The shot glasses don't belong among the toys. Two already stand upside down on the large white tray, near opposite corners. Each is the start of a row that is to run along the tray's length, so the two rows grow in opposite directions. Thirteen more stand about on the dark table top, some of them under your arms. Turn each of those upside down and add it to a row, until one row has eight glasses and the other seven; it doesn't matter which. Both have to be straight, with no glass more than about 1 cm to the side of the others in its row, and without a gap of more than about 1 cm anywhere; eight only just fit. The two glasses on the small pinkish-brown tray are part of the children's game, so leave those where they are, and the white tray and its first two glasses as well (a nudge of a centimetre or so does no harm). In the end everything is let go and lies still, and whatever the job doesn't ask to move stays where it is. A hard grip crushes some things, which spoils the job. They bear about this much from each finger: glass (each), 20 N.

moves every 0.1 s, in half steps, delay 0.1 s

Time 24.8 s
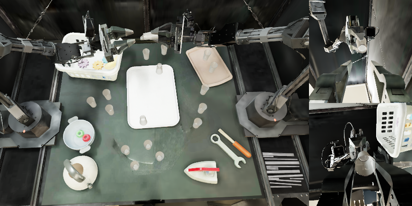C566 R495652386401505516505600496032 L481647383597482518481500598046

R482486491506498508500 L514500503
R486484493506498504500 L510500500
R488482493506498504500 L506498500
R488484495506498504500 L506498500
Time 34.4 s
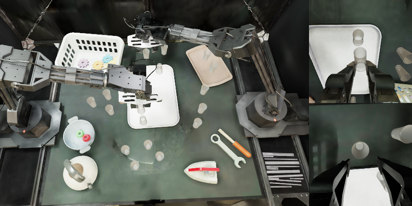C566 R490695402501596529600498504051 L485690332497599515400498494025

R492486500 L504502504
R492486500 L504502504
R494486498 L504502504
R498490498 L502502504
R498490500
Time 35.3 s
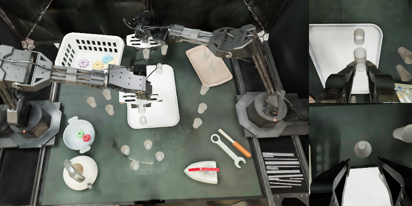C566 R489694402499595530600500504051 L486690332498599516400499493025

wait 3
R500506502 L502526502
R502514504 L504550502
R500514506 L502546502
R502520508 L496542500
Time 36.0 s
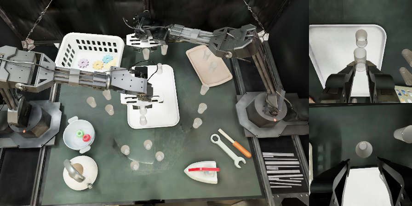C566 R489694402498595530600501504051 L487696332499599516400500493025

R506528510 L494540500500498500500
R507542512 L492534502
R507548514 L492524500
R513550513498502494500 L492514500
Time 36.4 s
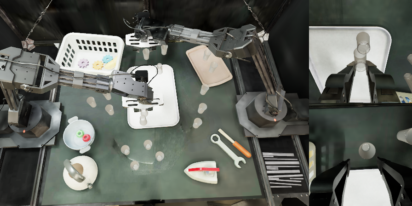C566 R487695403496595531600503505051 L488700332500599516400501492025

R515548515498502494500 L490512498
R517548513498502492500 L490508500
R517550513496502492500 L492508498
R517544513496504494500 L492506498
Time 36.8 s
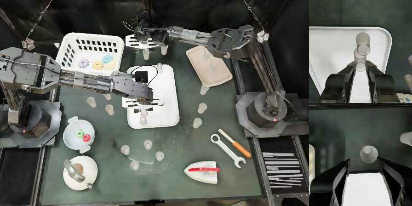C566 R487698404496595532600503505051 L488701332500599516400501492025

R515542513496502494500 L490508496
R516546511496502494500 L492506494
R514546511496502494500 L492506492
R514540511498502494500 L490508494
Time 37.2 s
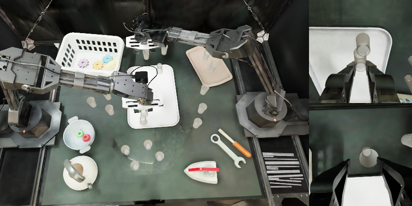C566 R487700405496595532600503505051 L488701332500599516400501492025

R516532509498502494500 L492508496
R516528509498502494500 L492506498
R514530505496502494500 L490506498
R516530507496502494500 L492506498
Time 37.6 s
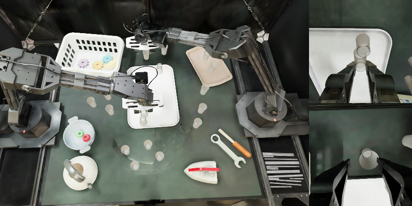C566 R487701405496595532600502505051 L488702331500599516400501492025

R514528505496502496500 L490506498
R512520505 L494504498
R510518502 L496502498
R506510500 L496502498
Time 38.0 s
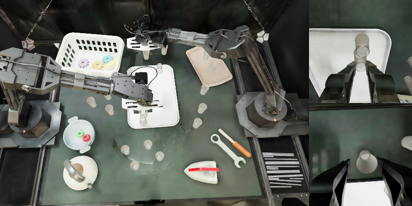C566 R489704406498595531600501504051 L487702331499599517400501492025

R502506498 L498502496
R500504496
R500500498
hold
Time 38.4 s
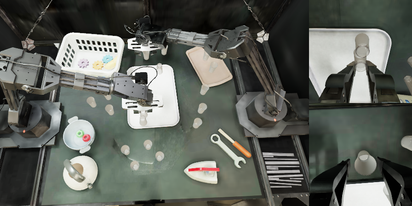C566 R489705406499595530600500504051 L487702331499599517400501492025

hold
hold
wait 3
R500498502500500500495 L500500498500500500521
R498498500500500500495 L500500498500500500521
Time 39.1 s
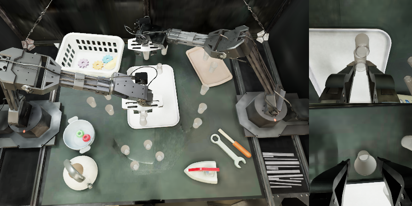C566 R489705406499595530600500504050 L487702331499599516400500492033

R500498500500500498490 L502496502500500500512
R500500500500500500490 L502498510
R498498502502500500490 L502496508
R496498502502500500490 L504498508
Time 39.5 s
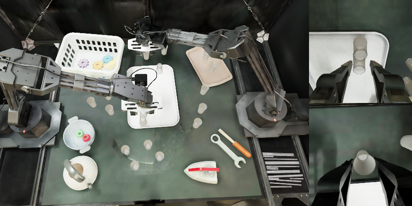C566 R489705405499595530600500504037 L486702330498599516400499493045

R498498500500500500490 L504496508
R498498500500500500490 L504498508
R498500500500500500490 L502498506
R498500500500500500495 L504498504
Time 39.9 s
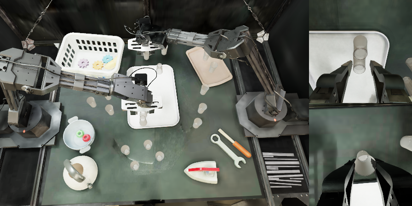C566 R489705406499595530600499504031 L486702331498599516400499492045

R498500500500500500495
R498486498500500508495 L502470502506506494500
R498474498499498514505 L502442502512510491500
R500460498499498522500 L498418502521520483500
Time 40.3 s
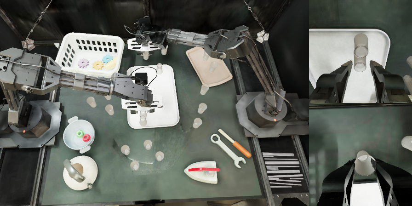C566 R488704405496595530600503505031 L487699332500598519400501494045

R504452500497500526500 L492408500527526479500
R506444500497500530500 L484408509527530477500
R508444498497500532500 L473410519527530477500
R506442494497498532500 L460414536527532477500
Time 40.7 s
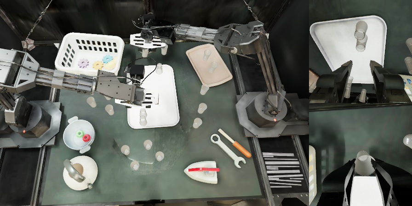C566 R488697405480594528598519505031 L485684335516593533402514511045

R506438490497498532500 L454418544527534479500
R509444488497498528500 L452430550523532483500
R510448490497500526500 L454440554519528483500
R510458492497500522500 L460452552515522487500
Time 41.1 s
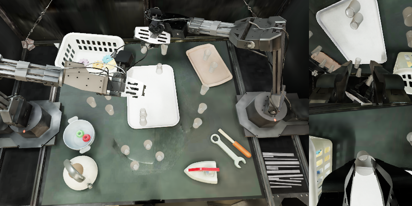C566 R488688403464590526593536506031 L478671343535585540408522532045

R510460490497500522500 L460456552515520487500
R510460490497500522500 L460458552515522487500
R508458490499500520505 L462460550515522487500
R511458488499498522500 L462462554513524487500
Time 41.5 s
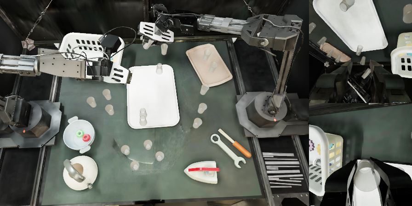C566 R489681401453585525588547506025 L472662353547578542415526546045

R513458487497498522505 L462462554513526487500
R511460488497500522500 L466468549511520486500
R513458487497500524500 L470474547509518484500
R515452483497500526500 L472476547509522484500
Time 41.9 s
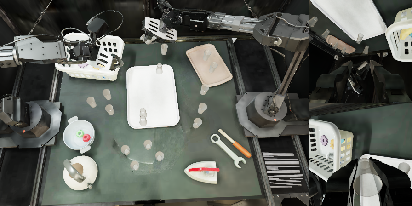C566 R490673399442578523581558507024 L466655362559570539426528561045

R515446481495500530500 L474478549509520484500
R515446481495500530500 L478484545505516484500
R517448481495502530500 L484486537503516482500
R517450481495502532500 L486490535503516482500
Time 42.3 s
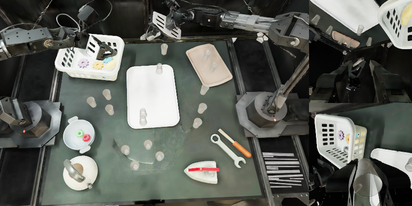C566 R492663395429567521569572507024 L461650370570562534439528574045

R515454481495502532500 L488492536503514480500
R517456483493502532500 L492492536503514480500
R515464483493502530500 L496498536503516478500
R517470487491502530500 L500504536503520476500
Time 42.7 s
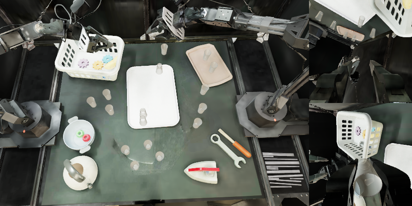C566 R493654391417552519554584508024 L459647377581552529453527584045

R515478487491502528500 L513508531505518470500
R515482489489504528500 L525508525506518466500
R513488487491502528500 L543504514510514462500
R513496489491502530500 L554506508512510460500
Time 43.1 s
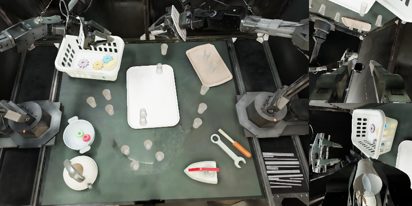C566 R495649389409537518539592507024 L463646382592533521470524592045

R512502491489502530500 L566506503514502463500
R510504492487502529500 L574506497514498463500
R510504494489500530500 L576508493516498465500
R508510496491500530500 L568508497517496467500
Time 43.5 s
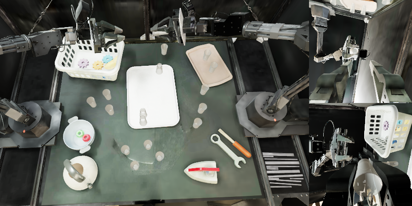C566 R496646387403520516521598505024 L474646384597509523476514596045

R506518498491500518500 L544508498509496476500
R504518500491500518500 L536506500511500478500
R502520498493500520500 L534506500517504477500
R504520500493502516500 L528502497515506481500
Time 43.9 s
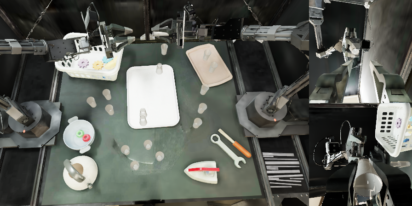C566 R496646386401507514507600503024 L481647384597493524476505597045

R498518502494502510500 L528498495507506486500
R490520500496500504500 L526498499504504492500
R488520497 L526500499504504494500
R488516495498500502500 L524500497502504494500
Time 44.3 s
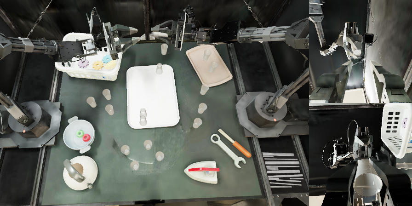C566 R496647387401503515503600501024 L485647385597486521479502598045

R484510491 L524498497502504494500
R484508493 L522498497502502494500
R482506491498498504500 L522498497502504494500
R486508495 L518498497
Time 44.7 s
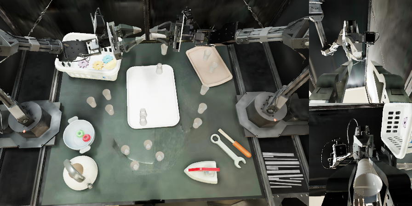C566 R494648386401502515502600500024 L488647385597484519481500598045

R490506494 L512500497
R492504496 L506502494
R494506496 L506498492
R494506496 L504500494
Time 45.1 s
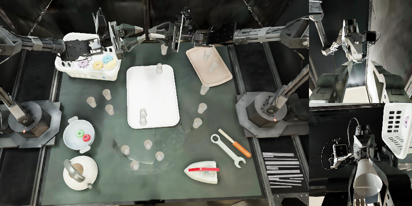C566 R493648386401501515501600499024 L489647386597483519481500598045

R494506496 L506500492
R496506496 L504500494
R498504498 L502500498
hold
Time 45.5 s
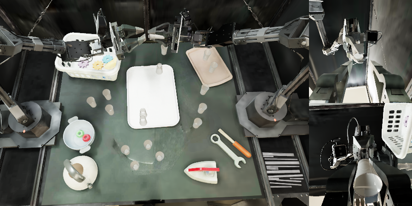C566 R492648385401501515501600500024 L490647385597482518482500598045

hold
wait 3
L508502498502508498500
L516506495500516494500
L522504499500514494500
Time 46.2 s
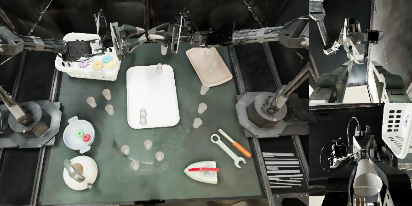C566 R492648385401501515501600500024 L492647383597481513486500599045

L522502503498506498500
L520500509498502500500
L518500507
L518500503
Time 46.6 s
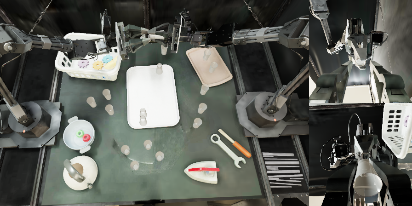C566 R492648385401501515501600499024 L495648384597480510489499599045

L518500501498502500500
L518500503
L516500503
L508498502
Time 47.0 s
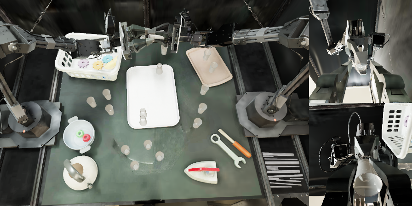C566 R492648385401501515501600499024 L498648384597479510490499599045

L504500500
hold
hold
L500498500498502498495
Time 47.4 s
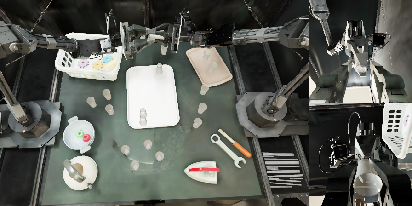C566 R492648385401501515501600499024 L499648384597480510490499600045

L500498500498502498495
L500498502500500500490
L500498500500500500490
L500500502500500500490
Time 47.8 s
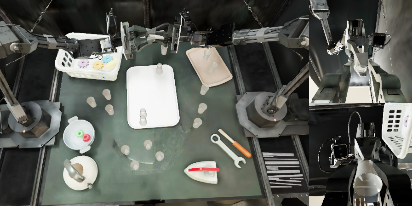C566 R492648385401501515501600499024 L499648384597479509491500600033

L500498502500500500490
L500498502500500500490
L498498500500500500490
L500498500500500500490
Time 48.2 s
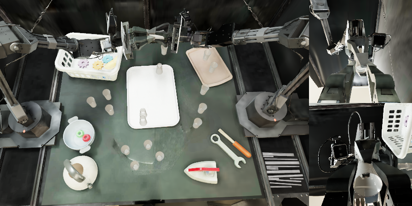C566 R492648385401501515501600499024 L499648384597479509491500600025

L500498500500500500495
L500500500500500500495
L500500500500500500495
L500500500500500500505
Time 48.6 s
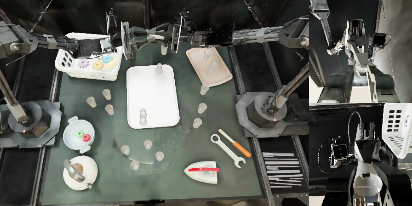C566 R492648385401501515501600499024 L499648384597479509491500600025

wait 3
R500500500500500500528
R500498500502500500528
R500498500500500500517
hold
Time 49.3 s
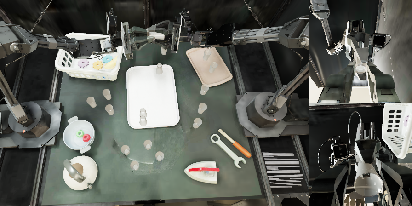C566 R492648385401501515501600500051 L499648384597479509491500600025

hold
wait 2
R520500505 L470500495498498502500
R538498506 L440500491496496504500
R540500510 L440498493
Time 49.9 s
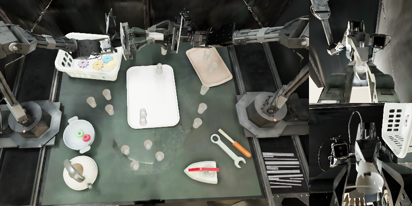C566 R494648384401501513501600500051 L496648383598481509491501600025

R545504516500502490500 L446500498485492511500
R547506514503500482500 L450504494475488521500
R537506514505500474500 L450504496471490529500
R524508511507502470500 L452508498471494533500
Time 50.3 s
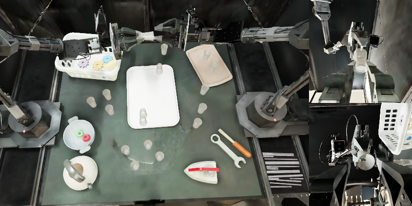C566 R500648386401508513509600502051 L488647382598492515486513598025

R512508509509502468500 L448512502472498535500
R506502510509500470500 L444510502474500537500
R504502510509500470500 L438512501476498539500
R502500508511498470500 L436510503480494539500
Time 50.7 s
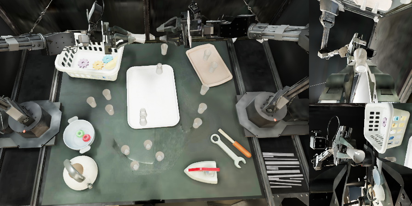C566 R502650387405527513528596505051 L479648381598516514482530594025

R502504508511498470500 L440506505484488537500
R502508510513498471500 L444504508486484537500
R503514516511498470500 L450504508488478536500
R503518518511498470500 L456506506489476534500
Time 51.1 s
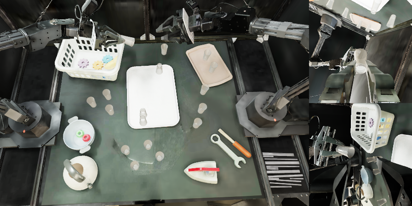C566 R503651387411543513544589510051 L469649381590539518467538586025

R505526522511498470500 L466508502491472532500
R505536524511498468500 L476510493493474530500
R505540528511500468500 L486512489495474528500
R507544528511498470500 L490512490497474526500
